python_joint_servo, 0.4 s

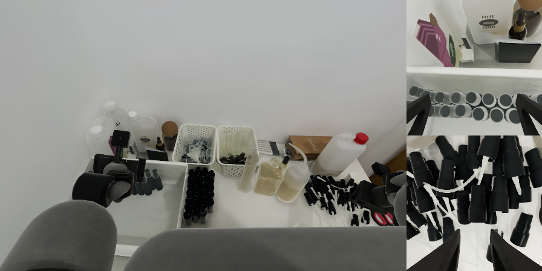R joints 21 30 40 -111 33 83 -14, 353 -460 69, 31 4 -95, -40 -90 -18, 31. L joints 35 32 17 -149 23 60 9, 433 294 176, 74 15 -66, 1 -98 -21, 89. Torso joints 709. Base. Camera 63 57 696, 69 -2 -73, -1 -100 1
right.servo_j([0.367, 0.531, 0.692, -1.935, 0.572, 1.455, -0.240])
right.gripper.move(0.031)
left.servo_j([0.614, 0.565, 0.295, -2.605, 0.394, 1.051, 0.154])
left.gripper.move(0.089)
torso.move(0.709)
base.move(0.000, 0.000, 0.000)

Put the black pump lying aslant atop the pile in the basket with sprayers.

right.servo_j([0.332, 0.549, 0.652, -1.849, 0.560, 1.426, -0.240])
